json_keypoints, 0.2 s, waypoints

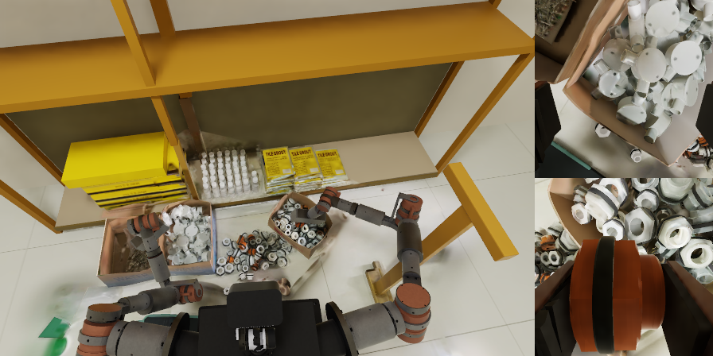R 536 -226 265, 25 21 -94, -6 -97 -24, 35. L 457 442 346, 25 -1 -97, 64 -75 17, 72. Camera -124 -23 1629, 56 -3 -83, -7 -100 -1
{"right": {"points": [505.4, -251.8, 378.2, 537.5, -199.2, 271.5, 534.0, -252.9, 258.4]}, "left": {"points": [427.0, 442.9, 462.0, 486.2, 407.1, 353.7, 427.5, 476.1, 337.8]}}

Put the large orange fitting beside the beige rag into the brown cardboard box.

{"right": {"points": [512.8, -254.8, 389.4, 546.4, -208.7, 281.5, 543.2, -251.7, 271.3]}, "left": {"points": [428.5, 441.4, 462.5, 487.6, 405.3, 354.2, 428.9, 474.4, 338.3]}}
